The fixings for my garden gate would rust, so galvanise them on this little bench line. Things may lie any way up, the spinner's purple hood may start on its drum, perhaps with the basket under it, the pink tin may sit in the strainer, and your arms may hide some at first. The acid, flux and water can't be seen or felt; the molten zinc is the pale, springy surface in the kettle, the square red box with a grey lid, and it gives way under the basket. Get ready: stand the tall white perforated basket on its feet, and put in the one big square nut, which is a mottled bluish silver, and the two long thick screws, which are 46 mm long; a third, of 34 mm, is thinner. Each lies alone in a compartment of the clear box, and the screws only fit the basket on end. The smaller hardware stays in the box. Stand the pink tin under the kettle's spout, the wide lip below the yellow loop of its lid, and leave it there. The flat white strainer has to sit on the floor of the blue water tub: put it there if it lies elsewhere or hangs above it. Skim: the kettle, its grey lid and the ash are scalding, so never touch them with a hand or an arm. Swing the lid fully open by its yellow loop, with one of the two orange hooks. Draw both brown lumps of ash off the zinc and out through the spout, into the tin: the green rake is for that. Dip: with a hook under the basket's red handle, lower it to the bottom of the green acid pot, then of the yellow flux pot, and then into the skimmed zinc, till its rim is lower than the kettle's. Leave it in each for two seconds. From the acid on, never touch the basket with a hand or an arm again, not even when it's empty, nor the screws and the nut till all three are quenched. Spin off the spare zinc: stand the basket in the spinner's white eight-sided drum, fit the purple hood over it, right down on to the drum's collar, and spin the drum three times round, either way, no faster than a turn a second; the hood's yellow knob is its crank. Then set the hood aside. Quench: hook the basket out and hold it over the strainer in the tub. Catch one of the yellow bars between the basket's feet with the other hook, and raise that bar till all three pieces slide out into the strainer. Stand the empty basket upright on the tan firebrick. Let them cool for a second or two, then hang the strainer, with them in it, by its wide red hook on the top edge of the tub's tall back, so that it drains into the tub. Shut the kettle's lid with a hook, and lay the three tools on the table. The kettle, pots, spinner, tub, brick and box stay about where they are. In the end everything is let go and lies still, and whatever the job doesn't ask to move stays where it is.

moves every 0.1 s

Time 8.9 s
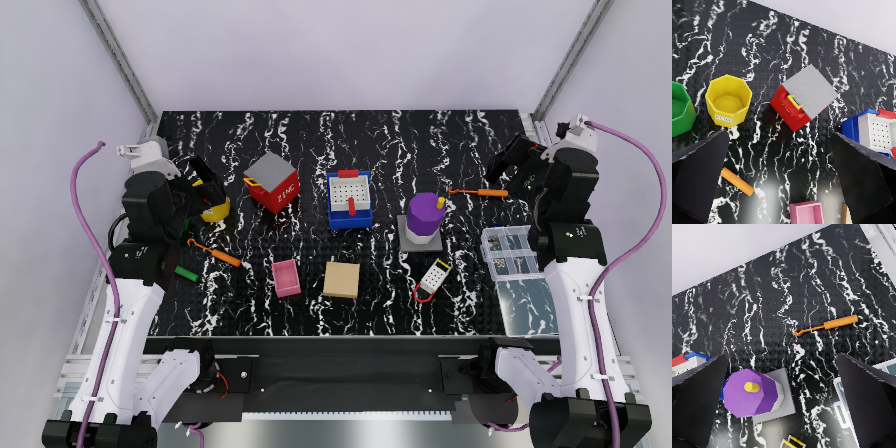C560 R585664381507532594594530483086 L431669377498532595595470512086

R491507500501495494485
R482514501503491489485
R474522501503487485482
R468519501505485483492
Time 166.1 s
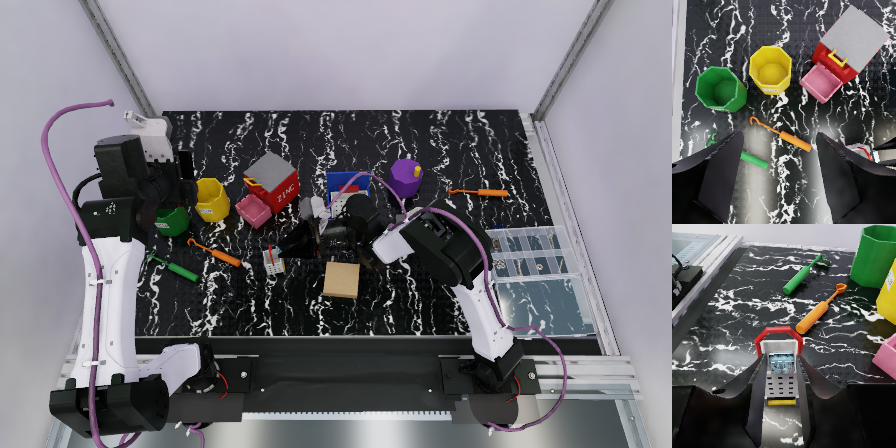C560 R465715361402500479479499598019 L422668374500558581600500500061

R491505498
R491505499499501497490
R493506501499502497490
R494508502499502497490
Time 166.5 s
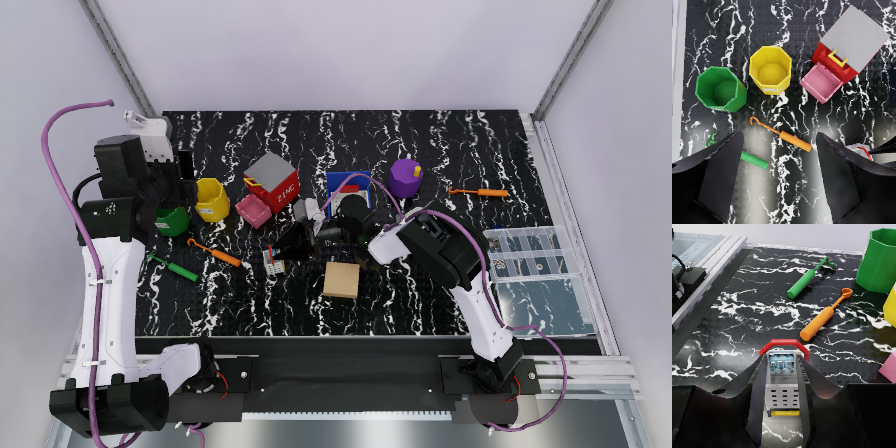C560 R463714360403500477477499597019 L422668374500558581600500500061

R494509502499503498490
R497509502498502498490
R499507502498502498490
R500503502
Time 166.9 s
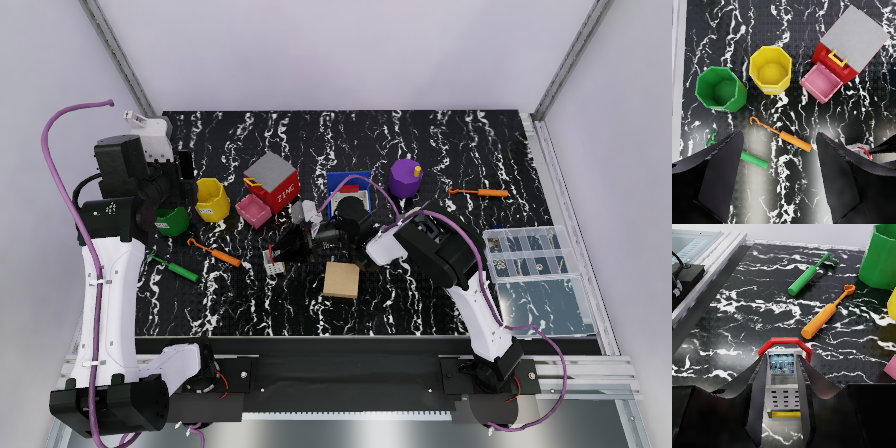C560 R462716360403501477477499597019 L422668374500558581600500500061

R500501502
R500501502
R500501503
R500501502
hold
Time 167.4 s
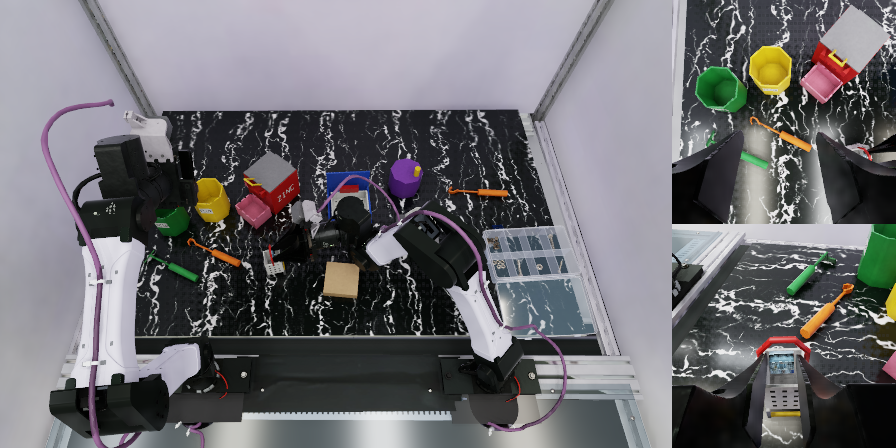C560 R462717360402501478478500598019 L422668374500558581600500500061

hold
hold
hold
hold
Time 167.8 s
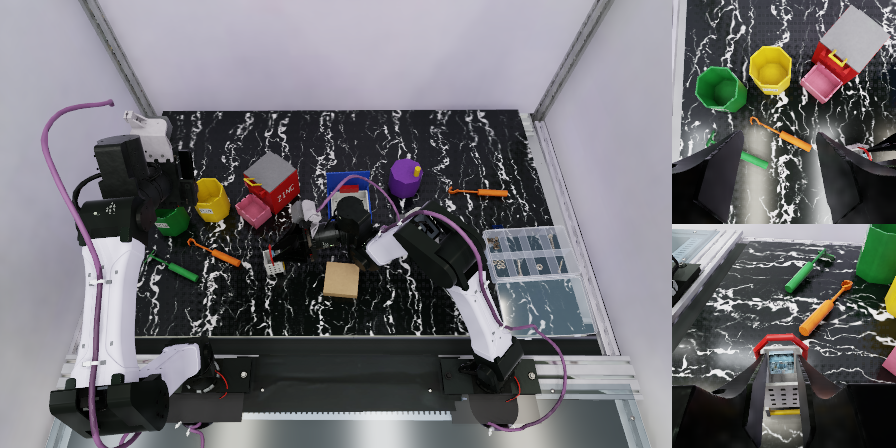C560 R462717360402502479479501598019 L422668374500558581600500500061

R500498499
R500498499
R500498499500500501514
R500498500500500501505
R500498500
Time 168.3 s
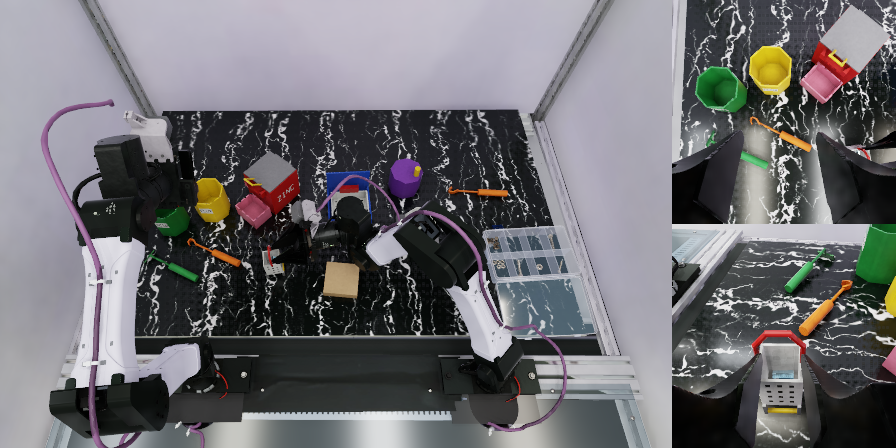C560 R462717360402502479479501598026 L422668374500558581600500500061

R500498499
R500498499
R500498500
hold
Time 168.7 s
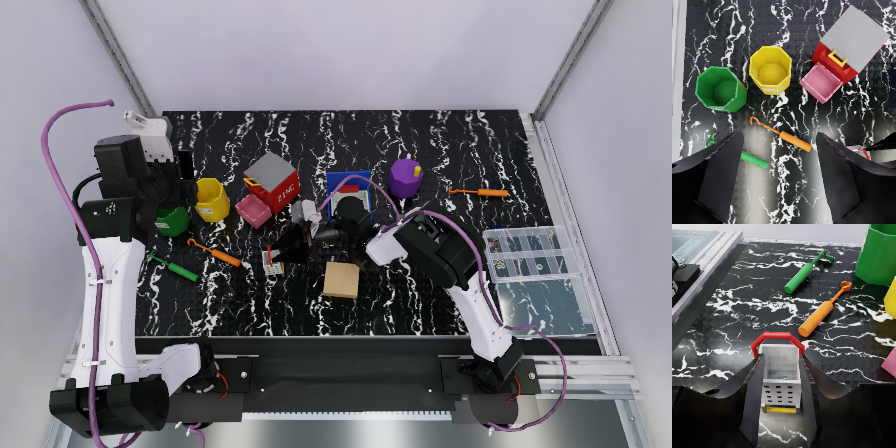C560 R462717360402502479479500598024 L422668374500558581600500500061

hold
hold
hold
hold
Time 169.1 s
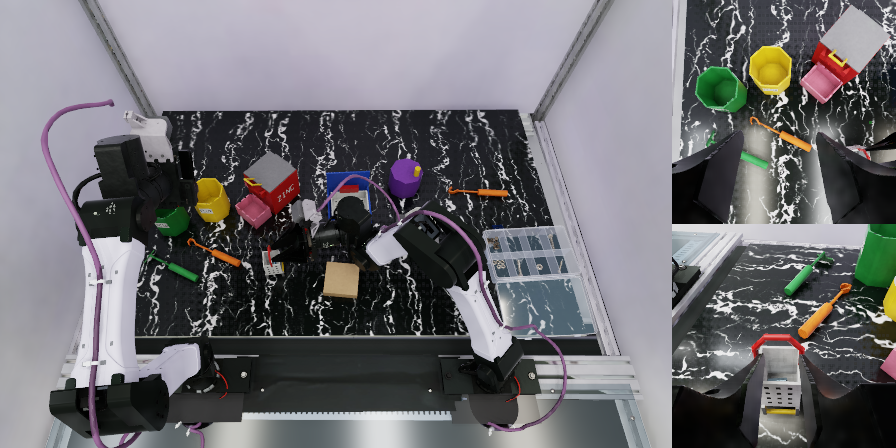C560 R462716360402501479479500598024 L422668374500558581600500500061

hold
R510500501
R519500502
R528499503498500497500
R534494504496499495500
R540482505494501494500
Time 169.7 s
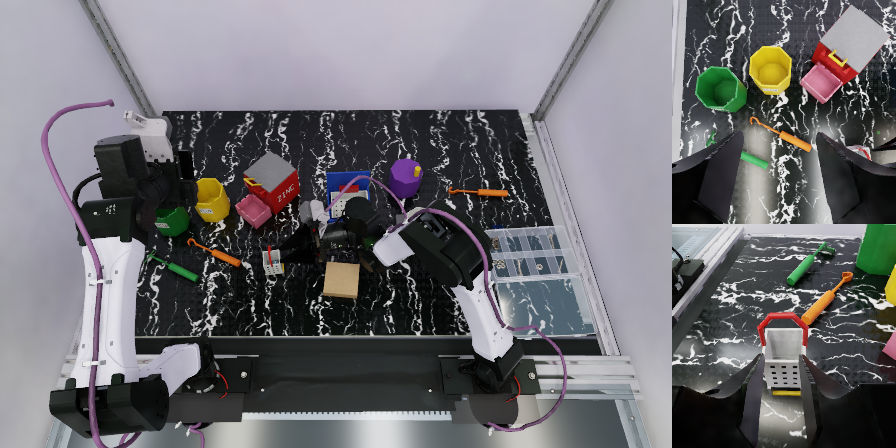C560 R468717361402503480480503598024 L422668374500558581600500500061

R543474504493502492500
R547478502491505490500
R549486502490508488500
R546498501490509487500
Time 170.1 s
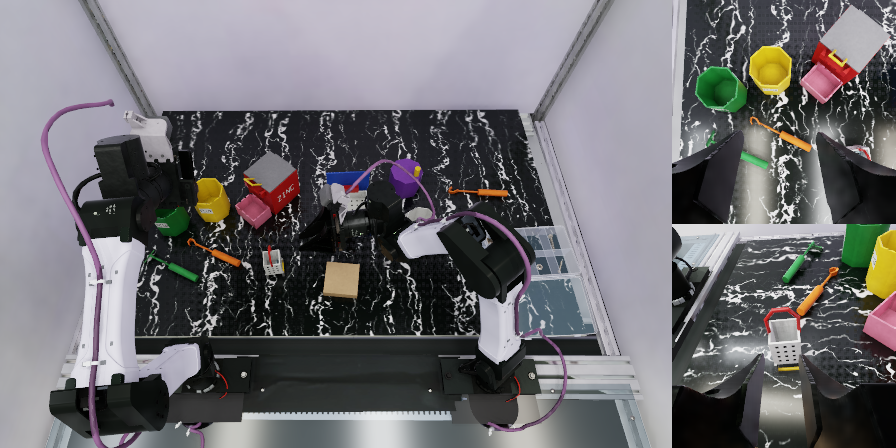C560 R478707363401506485486508599024 L422668374500558581600500500061

R548510500488510486500
R549514500488511485500
R549515500488511485500
R551513501489512486500
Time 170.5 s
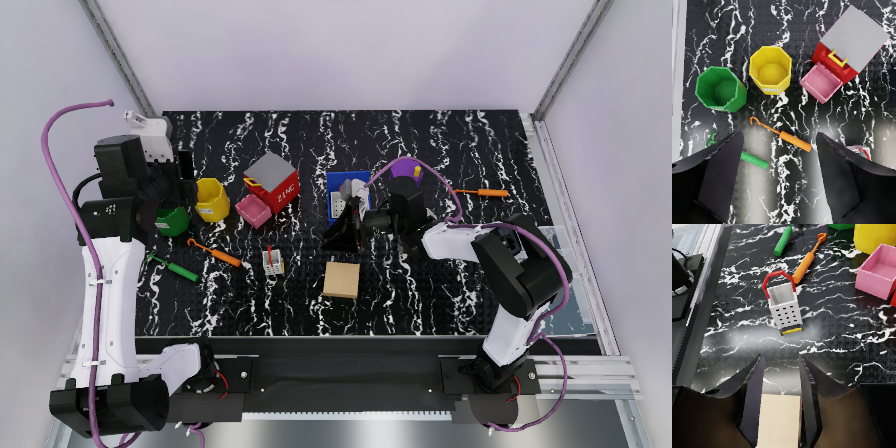C560 R491707363401516494497519598024 L422668374500558581600500500061

R552512500490512486500
R551515498489511486500
R552516497489511486500
R553516495488511486500
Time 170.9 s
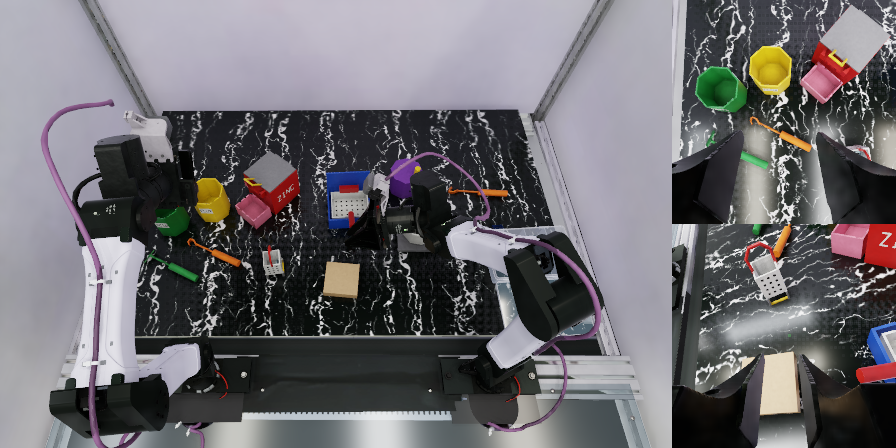C560 R506706365404527506513525596024 L422668374500558581600500500061

R550518493488510486500
R551516493488510486500
R551514494488510486500
R548511495489509488500
